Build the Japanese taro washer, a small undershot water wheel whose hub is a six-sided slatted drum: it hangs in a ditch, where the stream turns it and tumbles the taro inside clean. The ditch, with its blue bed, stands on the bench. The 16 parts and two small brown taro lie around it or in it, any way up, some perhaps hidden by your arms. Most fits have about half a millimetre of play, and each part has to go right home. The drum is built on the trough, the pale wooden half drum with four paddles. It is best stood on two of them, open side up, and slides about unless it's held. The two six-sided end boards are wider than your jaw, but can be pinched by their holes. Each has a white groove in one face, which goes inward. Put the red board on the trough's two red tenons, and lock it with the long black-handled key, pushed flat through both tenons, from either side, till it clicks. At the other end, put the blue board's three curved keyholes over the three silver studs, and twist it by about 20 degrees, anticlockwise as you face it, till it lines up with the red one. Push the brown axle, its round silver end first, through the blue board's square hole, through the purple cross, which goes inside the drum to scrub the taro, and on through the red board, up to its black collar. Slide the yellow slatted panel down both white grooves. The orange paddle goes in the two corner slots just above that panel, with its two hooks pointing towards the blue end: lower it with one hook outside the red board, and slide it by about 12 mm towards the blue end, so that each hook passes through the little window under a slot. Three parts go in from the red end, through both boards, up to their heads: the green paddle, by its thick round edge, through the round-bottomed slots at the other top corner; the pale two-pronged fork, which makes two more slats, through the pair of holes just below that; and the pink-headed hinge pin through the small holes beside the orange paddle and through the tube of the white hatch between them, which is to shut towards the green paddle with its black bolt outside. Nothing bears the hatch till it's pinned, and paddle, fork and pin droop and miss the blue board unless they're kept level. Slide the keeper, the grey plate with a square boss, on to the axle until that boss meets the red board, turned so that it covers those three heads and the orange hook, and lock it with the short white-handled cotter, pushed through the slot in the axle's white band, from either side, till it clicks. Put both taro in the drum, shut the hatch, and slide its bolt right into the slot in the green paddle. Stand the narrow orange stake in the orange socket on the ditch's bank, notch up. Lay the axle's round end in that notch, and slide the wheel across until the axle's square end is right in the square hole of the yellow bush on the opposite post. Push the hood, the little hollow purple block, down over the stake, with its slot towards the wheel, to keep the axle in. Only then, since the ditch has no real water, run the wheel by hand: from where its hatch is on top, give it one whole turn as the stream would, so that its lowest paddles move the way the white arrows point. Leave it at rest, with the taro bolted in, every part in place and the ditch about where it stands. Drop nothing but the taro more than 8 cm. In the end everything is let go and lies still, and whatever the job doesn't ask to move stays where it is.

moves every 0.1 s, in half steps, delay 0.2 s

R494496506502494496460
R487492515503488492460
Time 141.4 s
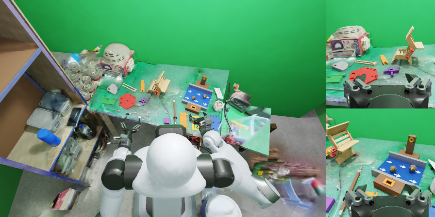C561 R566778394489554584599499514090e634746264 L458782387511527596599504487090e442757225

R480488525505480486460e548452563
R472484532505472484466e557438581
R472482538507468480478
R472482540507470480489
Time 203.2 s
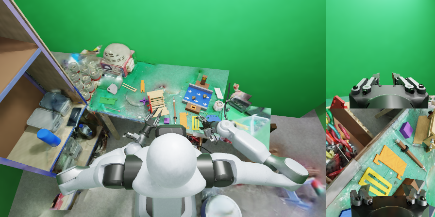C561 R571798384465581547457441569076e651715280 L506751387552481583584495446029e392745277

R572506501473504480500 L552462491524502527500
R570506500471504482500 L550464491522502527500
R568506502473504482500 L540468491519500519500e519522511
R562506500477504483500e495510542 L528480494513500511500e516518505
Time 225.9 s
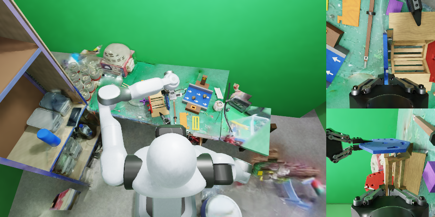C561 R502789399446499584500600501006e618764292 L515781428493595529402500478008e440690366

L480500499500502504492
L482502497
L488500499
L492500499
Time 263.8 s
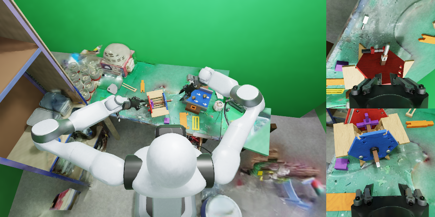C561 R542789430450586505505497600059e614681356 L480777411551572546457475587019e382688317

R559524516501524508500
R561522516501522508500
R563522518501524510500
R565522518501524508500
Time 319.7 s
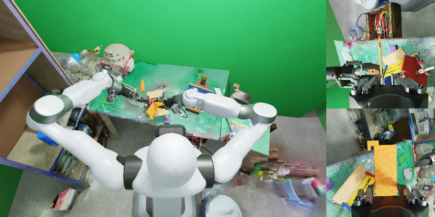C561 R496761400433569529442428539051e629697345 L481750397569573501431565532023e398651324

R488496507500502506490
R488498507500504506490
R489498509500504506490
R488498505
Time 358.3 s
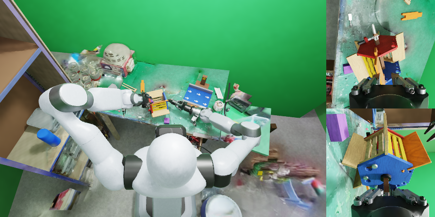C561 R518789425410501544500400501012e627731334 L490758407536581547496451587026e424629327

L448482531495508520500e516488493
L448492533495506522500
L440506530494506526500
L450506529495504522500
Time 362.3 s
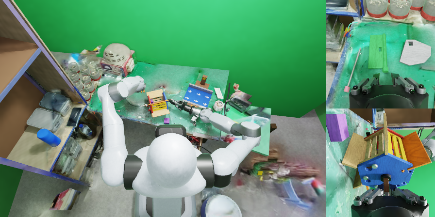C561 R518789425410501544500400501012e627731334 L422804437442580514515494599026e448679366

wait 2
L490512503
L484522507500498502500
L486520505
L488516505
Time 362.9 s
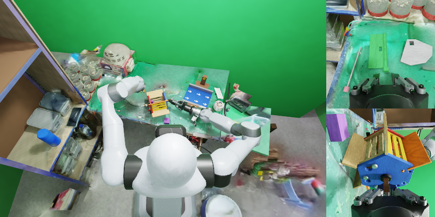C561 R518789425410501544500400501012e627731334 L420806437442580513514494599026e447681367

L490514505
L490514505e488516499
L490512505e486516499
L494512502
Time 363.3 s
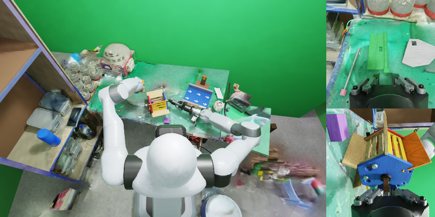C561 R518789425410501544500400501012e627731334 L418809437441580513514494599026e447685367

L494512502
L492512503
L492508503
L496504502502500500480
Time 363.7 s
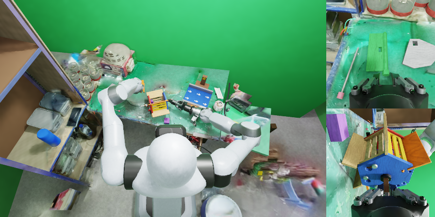C561 R518789425410501544500400501012e627731334 L416812438441580513514494599026e445687367

L500500502502500500480
L502500500500500500487
L502500500500502500490
L502500500500502500490
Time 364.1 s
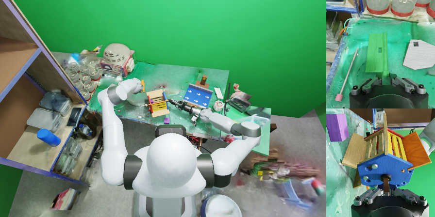C561 R518789425410501544500400501012e627731334 L416812438441580513514494599017e445688367

L502500500500500500490
hold
hold
hold
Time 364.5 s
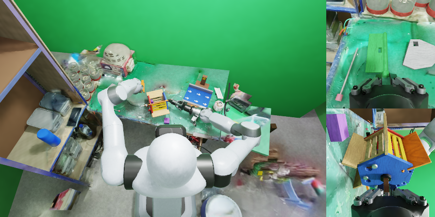C561 R518789425410501544500400501012e627731334 L416812438441580513514494599017e445687367

hold
L500482502
L500464500
L500454502
L496456500
L496474498
L496490498
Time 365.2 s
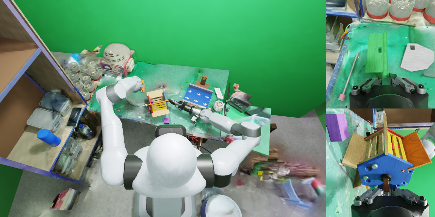C561 R518789425410501544500400501012e627731334 L416805438441580513514494599017e444683366

L496500496
L494500498
L494498498
L494498500
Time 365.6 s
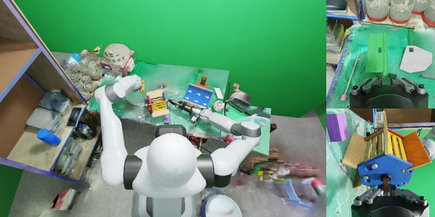C561 R518789425410501544500400501012e627731334 L417803438441580513514494599017e444681366

hold
hold
hold
L502480498500496494490
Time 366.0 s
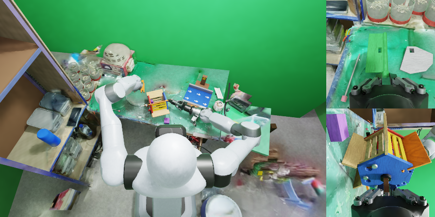C561 R518789425410501544500400501012e627731334 L416803438441580513514494599017e443680366

L506462496499490488490
L510436495499482480490
L515424491496480472490
L514418495498476470490
L514422495498474470490
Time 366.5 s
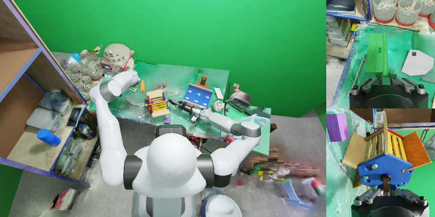C561 R518789425410501544500400501012e627731334 L417795436449586506504495600017e440674364

L516430497498476470490
L514434497498476470490
L514444497498474470490
L514452497498474470490
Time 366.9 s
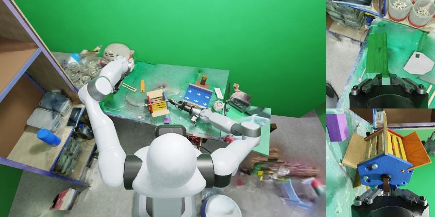C561 R518789425410501544500400501012e627731334 L421779433471596495484501599017e431667359

L512458495498476470490
L512462495498476470490
L512464497498474472490
L514466497498474472490e481502491
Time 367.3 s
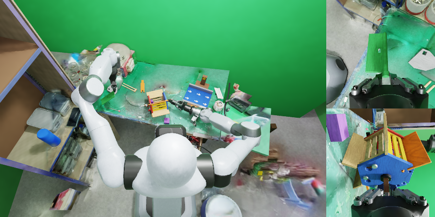C561 R518789425410501544500400501012e627731334 L423771431491599489469508595017e425666356

L514472493498474470490e481502489
L505474492496472472490
L505478492496470474490
L512484493498472474490
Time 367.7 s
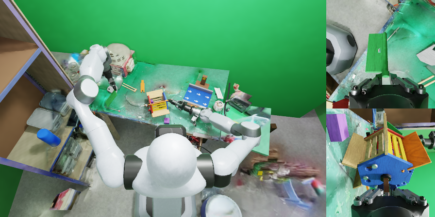C561 R518789425410501544500400501012e627731334 L427765429514598487454518587017e420667353

L513490491498472474490
L515492489498472474490
L515496491498472474490
L515498491498470474490e464496470
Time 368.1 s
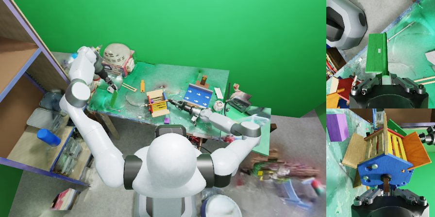C561 R518789425410501544500400501012e627731334 L429761427537593492440531574017e412668348

L515502491498470476490e464494466
L509508483497470480490
L513506485499470478490
L519504487498470476490
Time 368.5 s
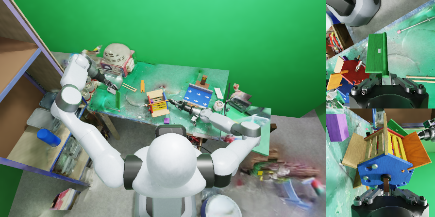C561 R518789425410501544500400501012e627731334 L431761426553585501431542558017e403669341

L521504489498470476490e463502458
L519504487498472476490e467498458
L513508483497472478490
L513508485496470476490
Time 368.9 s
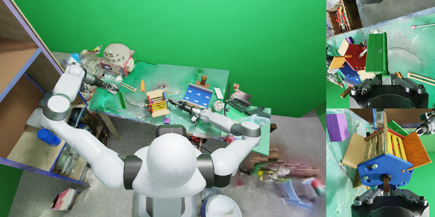C561 R518789425410501544500400501012e627731334 L434761425564576513428554544017e395671333

L519504487498470476490
L519504487496470476490e473502454
L519504485494470476490e479498459
L515510483493470480490
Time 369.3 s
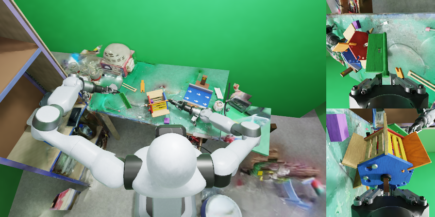C561 R518789425410501544500400501012e627731334 L436762423572563530431568524017e387674321

L515512483493470478490
L519510485493472478490
L519510485493472478490
L519510485491470479490
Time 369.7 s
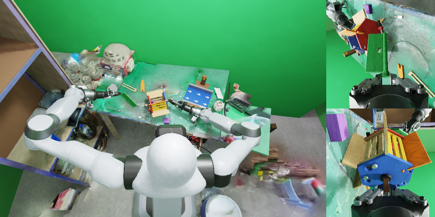C561 R518789425410501544500400501012e627731334 L438765421572554544438578505017e382676312

L517512485489470479490e488512465
L519512485489472479490e490510469
L519514485489472479490
L517514485489472479490
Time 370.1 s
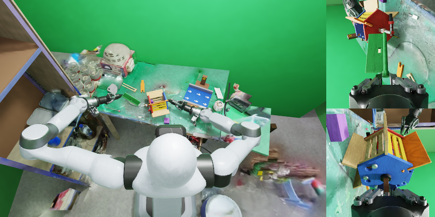C561 R518789425410501544500400501012e627731334 L440766420569547555450586489017e379680304

L519514483487472479490
L519516483487470479490
L519516483487472477490
L519516483487472477490
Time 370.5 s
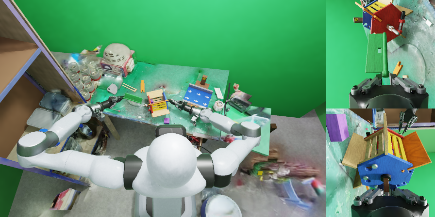C561 R518789425410501544500400501012e627731334 L442769418561541568470591471017e377684297

L517518485487470479490
L521518481487472479490
L521516481487474479490
L519514485489472479490
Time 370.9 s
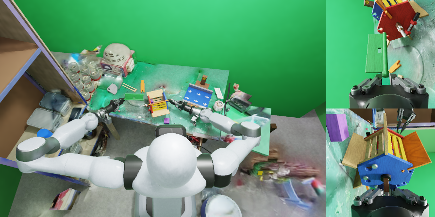C561 R518789425410501544500400501012e627731334 L444772416551539577493591459017e376686294

L517510487491478483490
L519510487491486489490e500510502
L518506497496492494490e501506508
L520504499
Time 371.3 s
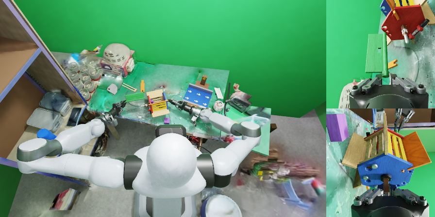C561 R518789425410501544500400501012e627731334 L445775414542539582511588453017e376687294

L520504501
L520504503500500498490
L516504503
L510502499
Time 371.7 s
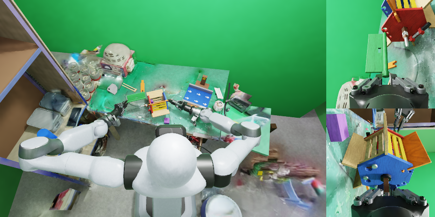C561 R518789425410501544500400501012e627731334 L448776414541539583513587453017e376688296

L504500500
L504500500
L504500500
L504498500
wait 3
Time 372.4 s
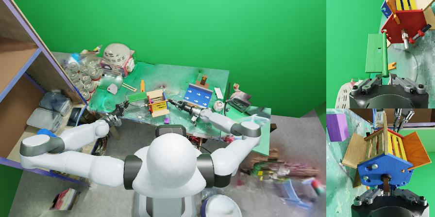C561 R518789425410501544500400501012e627731334 L450776414541539582513587452017e376687298

hold
L502500500498500498490
L502502502496500498490
L504500504496502498490
L504500504496502498490
L500500504496502498490
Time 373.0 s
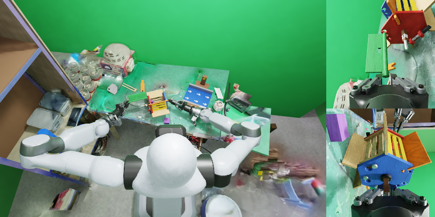C561 R518789425410501544500400501012e627731334 L451776414542540581514586450017e377687298

L500502504494502498490
L500502506
L504500506
L506500504
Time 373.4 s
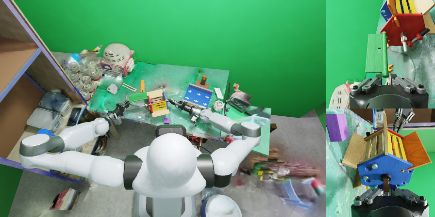C561 R518789425410501544500400501012e627731334 L451776414544543579514584447017e377687299

L506502504
L508500501
L508500501
L510502501
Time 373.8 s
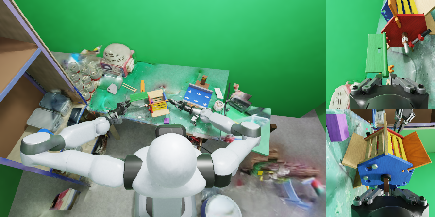C561 R518789425410501544500400501012e627731334 L452776415543543579514584447017e377686301

L510500501
L508500499
L506500500
L506500500
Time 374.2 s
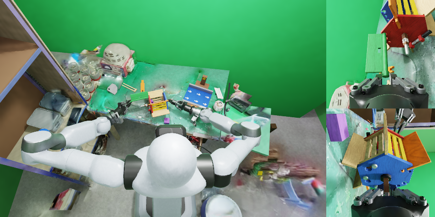C561 R518789425410501544500400501012e627731334 L453776416543543580514584448017e377686302

L504500498
L504500498
L504500498
L504500498
L504500498
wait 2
L500500500500502500507
L496500500502502500500
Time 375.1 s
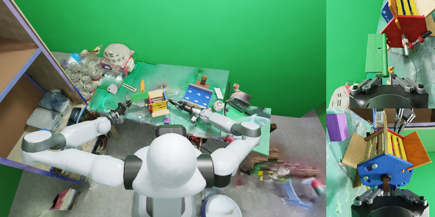C561 R518789425410501544500400501012e627731334 L454776416543543579514584447017e377686302

L494500502
L490502505502500502500
L492502504
L496502504
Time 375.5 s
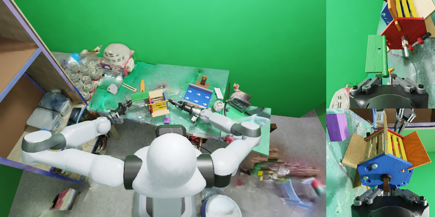C561 R518789425410501544500400501012e627731334 L455776415545542579513584448017e378686303

L500502506
L502502506
L502502504
L502502504
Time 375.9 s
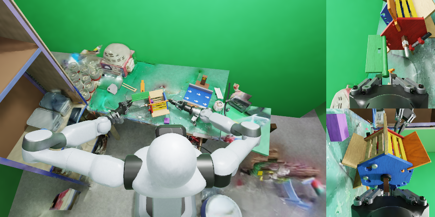C561 R518789425410501544500400501012e627731334 L455776416545542579513585448017e378686304

hold
L496500502
L494502502
L494502502
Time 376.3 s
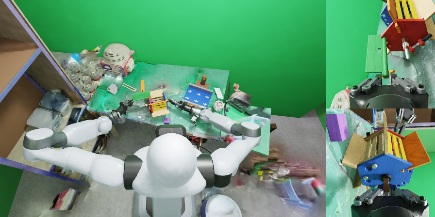C561 R518789425410501544500400501012e627731334 L457776416545542579512585448017e378685305

L494502502
L494500502
L494500502
L494500502
L496500500
L496500500
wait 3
L504502504498502498500
L512502505
L519502509498504498500
